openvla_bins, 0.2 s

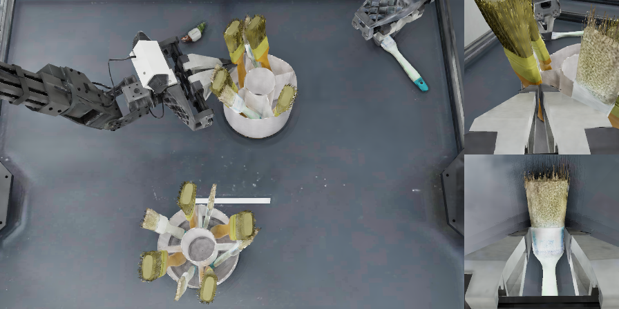R 293 -228 910, 8 41 91, 85 -51 15, 26. L -11 -140 782, 90 -37 23, 42 87 -26, 0. Camera 822, 0 -28 -96

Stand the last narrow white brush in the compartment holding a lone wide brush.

124 125 101 149 120 128 0 128 128 128 128 128 128 0
